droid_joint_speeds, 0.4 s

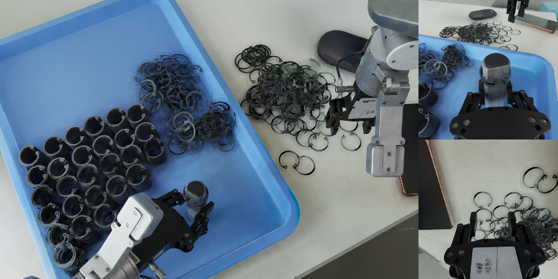R joints 108 44 -133 -87 -8 -35 53, 440 -268 66, 1 0 -100, 25 97 0, 45. L joints -45 54 93 -104 -51 -15 -2, 384 4 68, 48 -85 -24, -87 -49 1, 28. Camera 134 57 801, 42 -12 -90, -28 -96 0

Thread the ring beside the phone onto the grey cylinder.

[-0.34, 0.06, 0.22, 0.14, -0.24, -0.01, -0.05, 0.35, -0.04, -0.06, -0.11, 0.26, -0.02, -0.03, -0.56, 1.00]
